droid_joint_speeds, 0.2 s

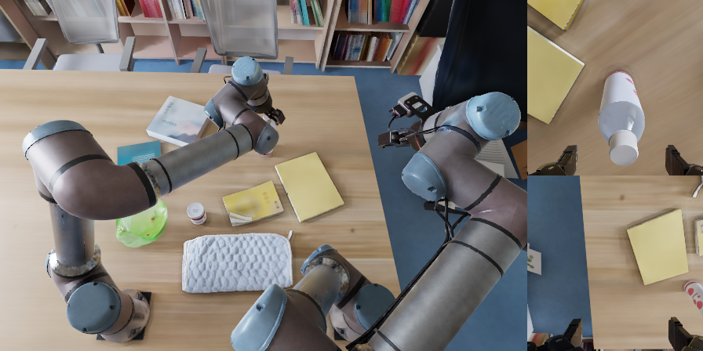R joints 45 -126 110 -94 -70 -42, 376 -417 415, 47 2 -88, -2 100 1, 88. L joints 44 -63 80 -128 -86 -10, 632 -83 218, 31 -22 -93, 58 82 0, 88. Camera -88 -49 1037, 50 -2 -86, 0 -100 2

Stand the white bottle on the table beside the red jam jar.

[0.00, 0.00, 0.00, 0.00, 0.00, 0.00, 0.00, 0.00, 0.00, 0.03, -0.03, 0.00, 0.00, 0.00]
